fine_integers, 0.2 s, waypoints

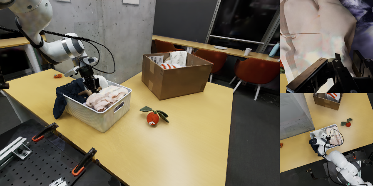R 616 144 163, -1 -47 -88, 3 88 -47, 29. Camera 168 -435 621, 72 44 -54, 55 -83 6
61646,14358,16258,-463,-30440,7551,2928

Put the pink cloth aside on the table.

61659,14412,19712,-476,-30388,7649,27
